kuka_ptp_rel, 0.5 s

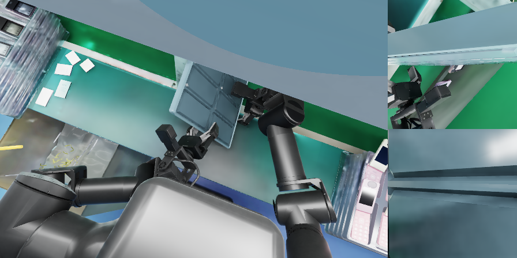R joints -33 -9 37 -60 40 19 74, 492 -63 -6, -1 35 -94, 100 5 0, 107. L joints 8 35 -61 -123 50 -25 53, 334 43 153, 91 -18 -36, 10 -77 63, 69. Camera 162 23 850, 20 8 -98, 36 -93 0

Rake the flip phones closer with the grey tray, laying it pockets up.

L: PTP_REL {A1 1.25, A2 -1.20, A3 0.04, A4 3.93, A5 -0.30, A6 -3.91, A7 -3.61}
L: GRIP(70.0)
